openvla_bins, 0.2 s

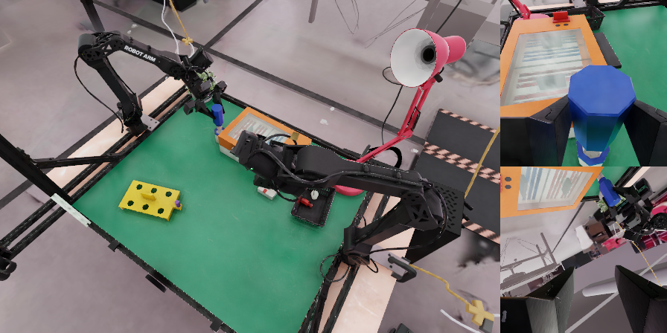R 40 -66 739, -19 -49 85, -90 -27 -35, 34. L -117 -191 1042, 61 79 3, -73 58 -37, 38. Camera 914, 0 -55 -83

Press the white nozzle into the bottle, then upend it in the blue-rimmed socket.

128 128 128 128 128 128 110 128 128 129 128 128 128 0
